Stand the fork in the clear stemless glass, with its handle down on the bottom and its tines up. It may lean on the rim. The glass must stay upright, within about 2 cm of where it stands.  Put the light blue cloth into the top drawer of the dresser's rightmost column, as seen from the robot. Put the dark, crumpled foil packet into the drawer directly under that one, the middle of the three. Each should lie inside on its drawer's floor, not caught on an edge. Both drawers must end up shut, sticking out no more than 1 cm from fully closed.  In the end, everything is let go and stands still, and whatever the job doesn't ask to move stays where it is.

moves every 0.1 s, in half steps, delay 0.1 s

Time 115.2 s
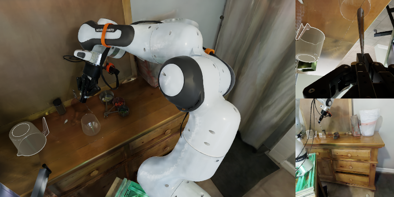C547 R429661390463578449580499440008e532582337

R477576484499506504491
R483592489499506504491
R490576494501504506491
R493578496
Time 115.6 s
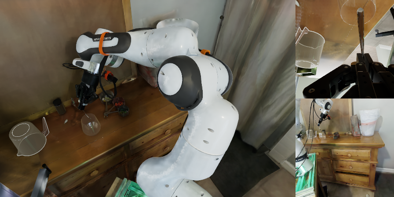C547 R427671387462577449579498438008e532583339

R494574501503500505491
R494570501503500505491
R494564501503498505491
R494554501503498505491
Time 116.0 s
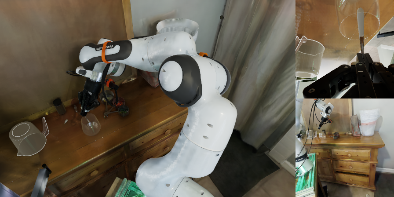C547 R426681387462577449578497437008e533586343

R494546501505498507491
R494540501505498507491
R496530499506498505491
R497526500506496505491
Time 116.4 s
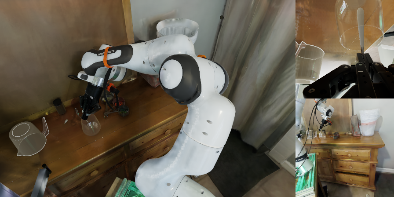C547 R426687387461576448578497437008e533589346

R497524500506496505491
R497526500506496505491
R497528500506498505491
R497528500506498505491
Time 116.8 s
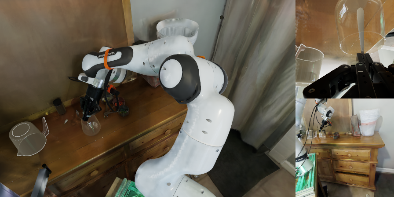C547 R426689387461576448578497437008e533590347

R497522500506498505491
R497516500506498505491
R497510500506496505491
R498510499506496505491
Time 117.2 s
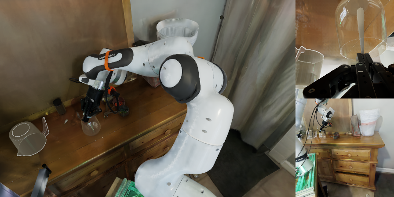C547 R426691387461576448578497437008e533591348

R498508499506496505491
R498508499506498505491
R498508499
R500504497
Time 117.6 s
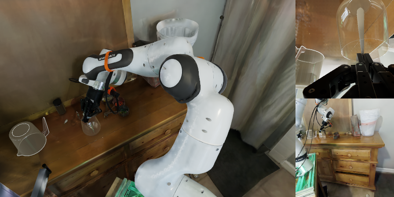C547 R426692387461577449578499438008e533591348

hold
hold
R503496500
R503496500
